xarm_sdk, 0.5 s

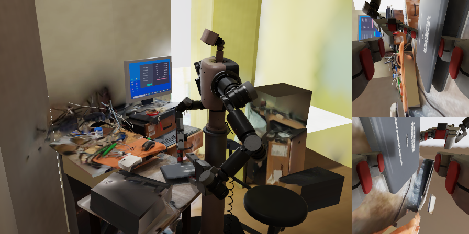R 239 141 79, 7 94 -35, 2 35 94, 106. L 208 295 93, 18 -96 -21, -3 21 -98, 106. Camera 440 1775 919, -10 -93 -34, -99 10 0
right.set_servo_cartesian([238.8, 140.6, 78.7, 110.2, 0.2, 175.5])
right.set_gripper_position(848)
left.set_servo_cartesian([207.6, 294.5, 93.3, -102.4, 0.5, -169.7])
left.set_gripper_position(850)

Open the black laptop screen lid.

right.set_servo_cartesian([238.8, 140.7, 78.8, 110.2, 0.2, 175.5])
right.set_gripper_position(845)
left.set_servo_cartesian([207.8, 290.7, 94.3, -102.2, 0.4, -169.8])
